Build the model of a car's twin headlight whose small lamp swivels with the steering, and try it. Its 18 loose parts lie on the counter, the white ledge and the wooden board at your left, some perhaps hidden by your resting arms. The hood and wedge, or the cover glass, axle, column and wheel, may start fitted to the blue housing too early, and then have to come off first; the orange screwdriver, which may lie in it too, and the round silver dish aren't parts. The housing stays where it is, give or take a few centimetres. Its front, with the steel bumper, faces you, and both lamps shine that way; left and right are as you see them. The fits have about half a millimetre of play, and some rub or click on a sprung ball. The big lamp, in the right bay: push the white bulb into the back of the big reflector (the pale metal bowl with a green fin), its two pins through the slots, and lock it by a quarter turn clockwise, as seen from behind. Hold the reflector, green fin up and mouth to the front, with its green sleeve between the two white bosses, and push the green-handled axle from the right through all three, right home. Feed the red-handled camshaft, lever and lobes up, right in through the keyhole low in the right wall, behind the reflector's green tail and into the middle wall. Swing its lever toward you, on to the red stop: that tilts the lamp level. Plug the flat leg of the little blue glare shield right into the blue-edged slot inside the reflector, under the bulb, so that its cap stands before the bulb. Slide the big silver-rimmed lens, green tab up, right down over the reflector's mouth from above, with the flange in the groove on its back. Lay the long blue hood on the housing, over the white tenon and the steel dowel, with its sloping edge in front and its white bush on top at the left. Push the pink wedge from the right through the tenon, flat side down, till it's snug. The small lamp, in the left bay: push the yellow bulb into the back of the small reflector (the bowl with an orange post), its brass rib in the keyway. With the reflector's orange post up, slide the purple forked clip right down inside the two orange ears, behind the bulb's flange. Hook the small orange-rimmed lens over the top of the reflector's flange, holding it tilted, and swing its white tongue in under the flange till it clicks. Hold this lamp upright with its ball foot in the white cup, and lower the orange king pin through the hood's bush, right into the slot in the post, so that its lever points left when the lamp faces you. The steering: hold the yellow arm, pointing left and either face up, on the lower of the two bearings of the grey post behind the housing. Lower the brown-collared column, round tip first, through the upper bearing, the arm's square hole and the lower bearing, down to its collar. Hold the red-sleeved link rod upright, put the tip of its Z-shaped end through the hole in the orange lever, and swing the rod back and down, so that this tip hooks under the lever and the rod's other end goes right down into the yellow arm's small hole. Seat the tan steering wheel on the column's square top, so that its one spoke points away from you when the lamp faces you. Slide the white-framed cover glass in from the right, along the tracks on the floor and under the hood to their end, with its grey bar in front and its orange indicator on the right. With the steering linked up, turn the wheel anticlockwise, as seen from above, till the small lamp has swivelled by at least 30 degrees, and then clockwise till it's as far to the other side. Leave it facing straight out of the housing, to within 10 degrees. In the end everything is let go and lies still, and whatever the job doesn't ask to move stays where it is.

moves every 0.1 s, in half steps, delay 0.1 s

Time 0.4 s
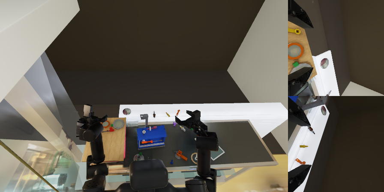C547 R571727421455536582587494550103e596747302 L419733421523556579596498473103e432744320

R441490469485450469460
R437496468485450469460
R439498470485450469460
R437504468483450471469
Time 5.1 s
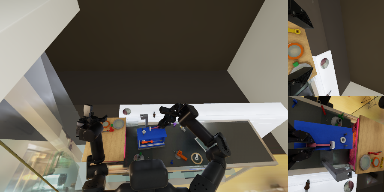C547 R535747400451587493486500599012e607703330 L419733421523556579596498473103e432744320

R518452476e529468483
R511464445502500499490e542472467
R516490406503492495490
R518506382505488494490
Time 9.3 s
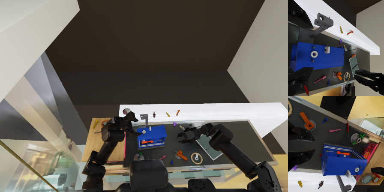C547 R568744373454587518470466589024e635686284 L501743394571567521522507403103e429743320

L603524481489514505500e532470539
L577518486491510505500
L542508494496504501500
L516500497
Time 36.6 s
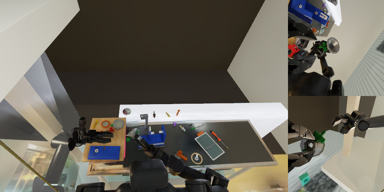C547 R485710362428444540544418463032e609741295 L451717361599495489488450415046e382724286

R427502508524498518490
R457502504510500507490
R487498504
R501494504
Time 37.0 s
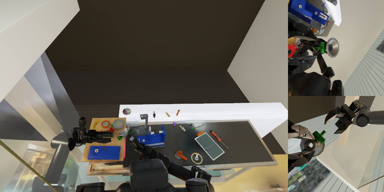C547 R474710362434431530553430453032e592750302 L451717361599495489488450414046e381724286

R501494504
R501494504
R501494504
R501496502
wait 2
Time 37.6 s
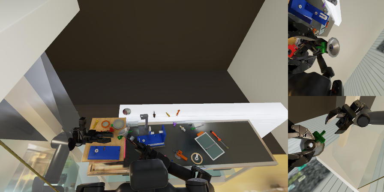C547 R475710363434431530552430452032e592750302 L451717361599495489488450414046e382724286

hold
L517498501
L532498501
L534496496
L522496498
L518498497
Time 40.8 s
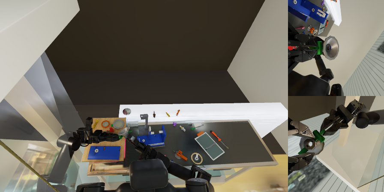C547 R475709363435430529553430452044e592750302 L462717361599495490489449415008e384727287

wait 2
R513516496
R526530490
R539546483
R544554479
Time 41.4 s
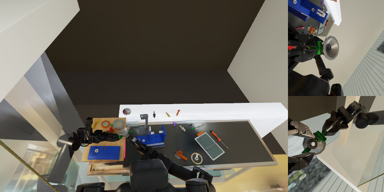C547 R478712361435430529553431451044e595749300 L462717361599495490488449415008e384727287

R526538488
R508516498
hold
hold
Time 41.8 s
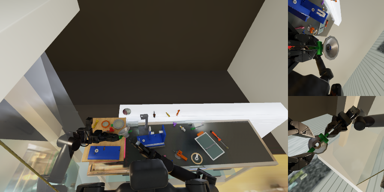C547 R483718359435430530553430452044e599748296 L462717361599495490488449415008e384727287

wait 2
R526510503488500503500
R554518507475502507500
R581530508463502511500
R598534509456502515500
R603540510454502513500
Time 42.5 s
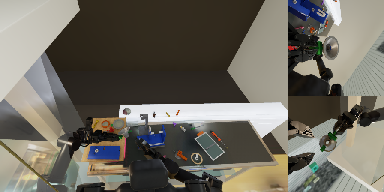C547 R496722362440434545558425467044e606744290 L462717361599495490488449415008e384727287

R601542510452502514500
R602544514454502513500
R601544517454502513500
R600544521455502511490
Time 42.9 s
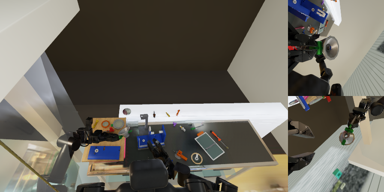C547 R518731365448447567566425492044e619733282 L462717361599495490488449415008e384727287

R597544524455502511490
R596548530456502513492
R594550531458502512500
R596556537459502510500
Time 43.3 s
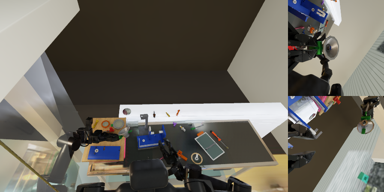C547 R538741371454467582574435516035e629718280 L462717361599495490488449415008e384727287

R595556541459502510500
R592556546459502510500
R591556547459502510500
R592556551461502509500
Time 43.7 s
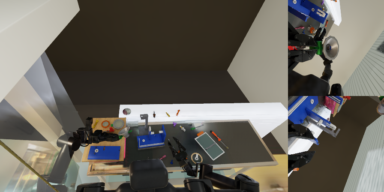C547 R557753380457491590580450534035e632707280 L462717361599495490488449415008e384727287

R590556553463502509500
R589556557463502509500
R588556558463502511500
R586552560465504510500
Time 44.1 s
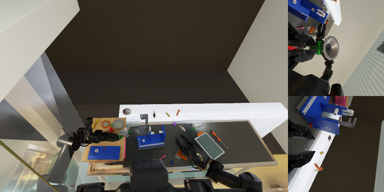C547 R575766391457515589584470545035e633703281 L462717361599495490488449415008e384727287

R587556562465504510500
R583554565465502510500
R584552567465504510500
R572536560471504508500
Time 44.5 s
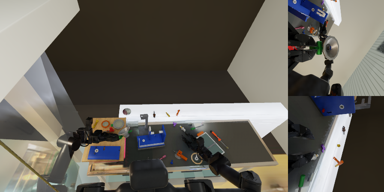C547 R592780402457537582586491550035e632706284 L462717361599495490488449415008e384727287

R557526552479502508500e485544519
R530510533491502505500e488532510
R513498515
hold
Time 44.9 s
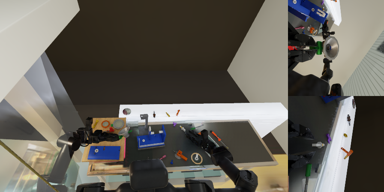C547 R602785410456545578587500549035e630712287 L462717361599495490488449415008e384727287

hold
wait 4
R491508513
R484514525
R482510530500500500500
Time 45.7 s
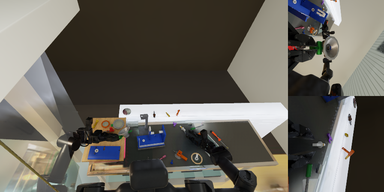C547 R601787411456546577587500549035e629714287 L462717361599495490488449415008e384727287

R490502522
R490502517
R492504515
R492506515
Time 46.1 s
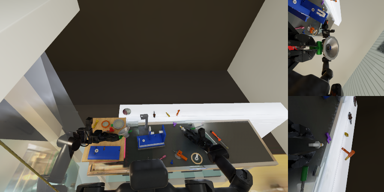C547 R599788415456546577587500549035e627718290 L462717361599495490488449415008e384727287

R494504514
R495502510
R494502508
R495504510
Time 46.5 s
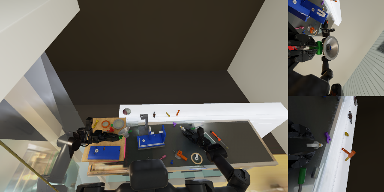C547 R598790418456546577587500549035e626720292 L462717361599495490488449415008e384727287

R495502510
R496500507
R497498505
R499500502500500500465
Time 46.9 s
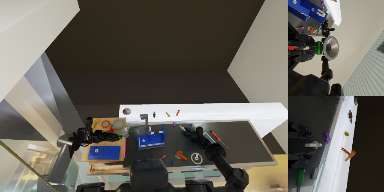C547 R597790419456546577587500549035e625721293 L462717361599495490488449415008e384727287

R501498502500500500465
R500498500500500500476
R500500500500500500491
R500500500500500500491
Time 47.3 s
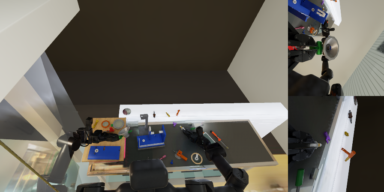C547 R597790419456546577587500549010e625720293 L462717361599495490488449415008e384728287

R500500500500500500491
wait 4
R500478500 L523506508487490498493
R500456500 L544512514476480497493
R501440502 L567520516463472494493
R500440500 L581522520456466492493
R481444491510496493491 L587524519454466491493
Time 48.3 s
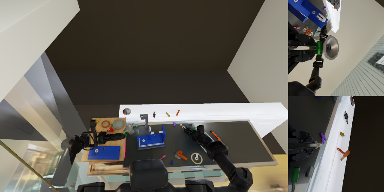C547 R597782419456546577587501549010e628715291 L472719366599492509502433426008e388734284

R463448481521494486491 L585524519454466491493e565576465
R438442466530490481491 L587524521454464491493e571572457
R427432457537488477491 L589520520455464488493
R420430452538488474491 L579520508462472490493
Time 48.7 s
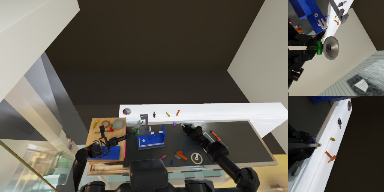C547 R589769416459536584584481550010e631708287 L489724373592495540515412455008e399747277

R422434452538488474491 L568514503469480492493
R420434452538488474491 L539504499484490494493
R420436452538488474491 L518496491
R416436454540486474491
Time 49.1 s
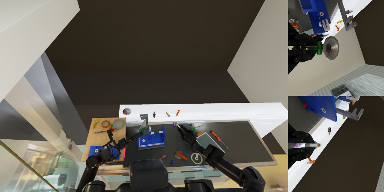C547 R574754407458519589573449545010e633700284 L499726374586500551515405474008e409754272

R418440455542488473491
R418446453542488473491
R415450452542486473491
R416454454542488473491
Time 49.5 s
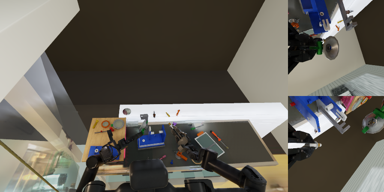C547 R558742398452500588556423530010e634699284 L499726374586500551515405474008e409754271

R416458454543488475491
R413462450545488475491
R415468452544488473491
R413470452544488473491
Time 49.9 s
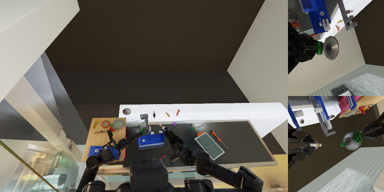C547 R540734388442483580534406505010e633704284 L500726374586500551515405474008e409754271

R414474454544488473491e482562495
R428478460538490479491e482554495
R447484469529494485491
R471490486514496492491
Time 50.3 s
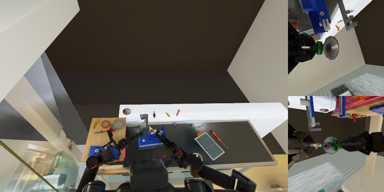C547 R525729379432473568516404478010e630714283 L500726374586500551515405474008e409754271

R491492496
R498494501
R498496499
R498496499
R499496498
R500496500
hold
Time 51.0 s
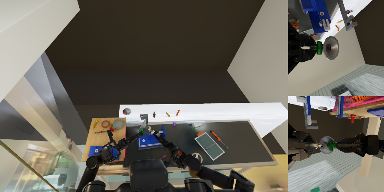C547 R522728378431472566514404475010e629716284 L500726374586500551515405474008e409754271

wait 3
R502498501499500502491
R501498502
R497500503
R497500503
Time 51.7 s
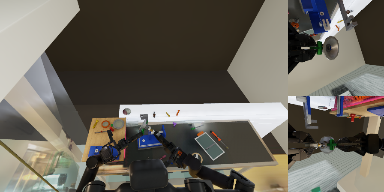C547 R522728378431471566515404475010e629716284 L500726374586500551515405474008e409754271

R497500503
R493500504
R490498507
R493498506
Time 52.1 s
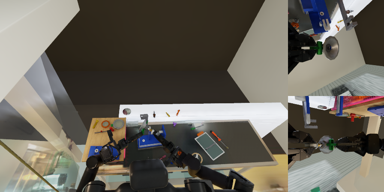C547 R521727379431472566515404475010e629717284 L500726374586500551515405474008e409754271

R497500503
R496502501
R496502501
R497500503
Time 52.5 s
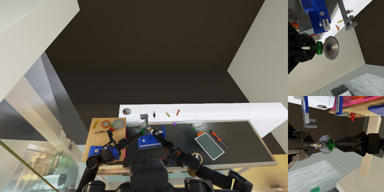C547 R520727379431471566515404475010e628718284 L500726374586500551515405474008e409754271

R497500503
R497500503
R493500506
R490498507
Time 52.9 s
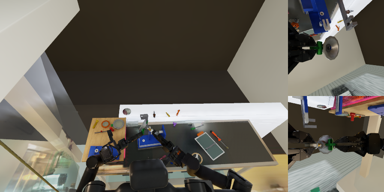C547 R519727380431472566515404475010e628719285 L500726374586500551515405474008e409754271

R491498505
R495500504
R497500503
R497500503
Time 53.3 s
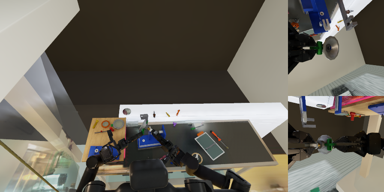C547 R518726380431471566515404475010e627721285 L500726374586500551515405474008e409754271

R497500503
R497500503
R493500506
R490498507
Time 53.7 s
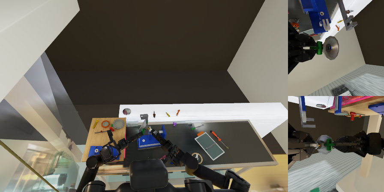C547 R517726381431472566515404475010e626721286 L500726374586500551515405474008e409754271

R489498505
R493498504
R495498504
R497500503
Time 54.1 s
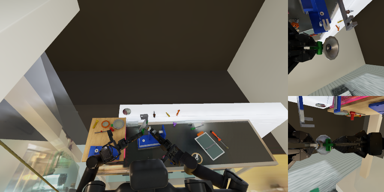C547 R515726382431472566515404475010e625723286 L500726374586500551515405474008e409754271

R497500503
R497500503
R497500503
R497500503
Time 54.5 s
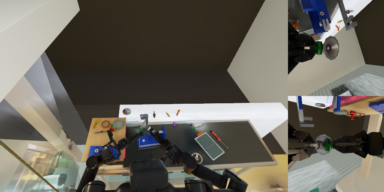C547 R515726382431472566515404475010e625724287 L500726374586500551515405474008e409754271

R497498503
R497498503
R497498503
R497498503
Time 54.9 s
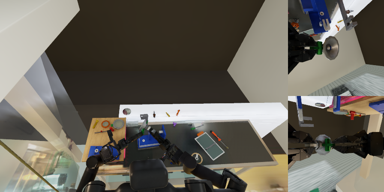C547 R514725382431472566515404475010e624725287 L500726374586500551515405474008e409754271

R497498503
R497498503
R497498503
R497500503
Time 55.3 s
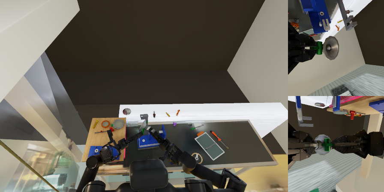C547 R513725383431472566515404475010e624725287 L499726374586499552515405474008e409754271

hold
hold
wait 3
R500500500488496508491
R500500500475492515491
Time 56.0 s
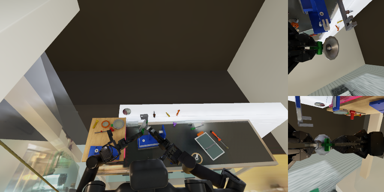C547 R513725383431472566517404477010e624725288 L499726374586500552515405474008e409754271

R500498500471490517491
R500496500471490515491
R500496500473492514491
R502496499473492516491
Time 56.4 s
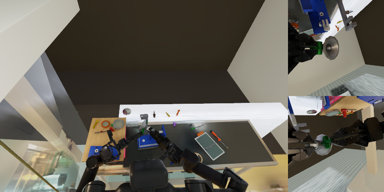C547 R513726383429478567530404500010e625723288 L499726374585500552515405474008e409754271

R501498498471490517491
R502498499471490517491
R500498500473490516491
R500498500473490516491
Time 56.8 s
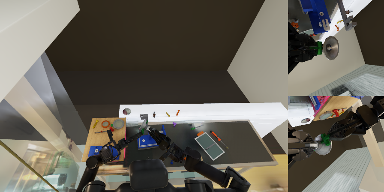C547 R513726383427483566541412523010e626721288 L499726374586500552515405474008e409754271

R500498500471492517491
R500498500471492517491
R502498499471490517491
R502498499473490516491
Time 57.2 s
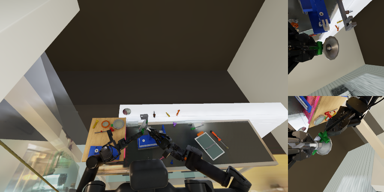C547 R513726383425488565549425544010e627720288 L499726374585500552515405474008e409754271

R502498499473490516491
R500498500471490517491
R500498500471492517491
R500498500471492517491
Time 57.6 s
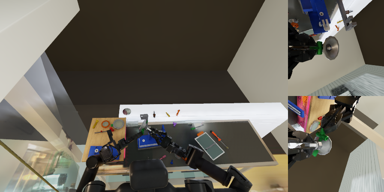C547 R513726383421493561554443562010e627719288 L499726374586500552515405474008e409754271

R502498499471490517491
R502498499473490516491
R500496500473492516491
R500496500471492517491
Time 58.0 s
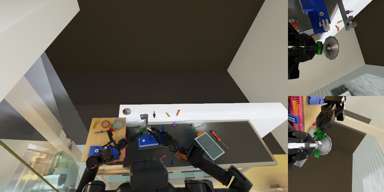C547 R513726383418495557555465576010e627719288 L499726374586500552515405474008e409754271

R500498500471490517491e497508497
R500498500473490516491e497510497
R502498499484496511491
hold
